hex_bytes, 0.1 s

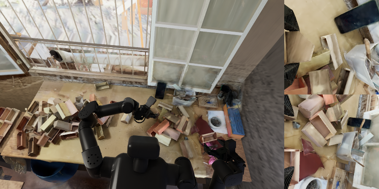R 482 1083 382, -23 59 78, 96 2 27, 95. L 120 1146 627, 44 77 46, 72 0 -69, 60. Camera 1272, 2 82 57, 100 -3 0

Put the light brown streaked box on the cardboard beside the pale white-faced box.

8008008008008008000008227EB7D98048087FDCD1
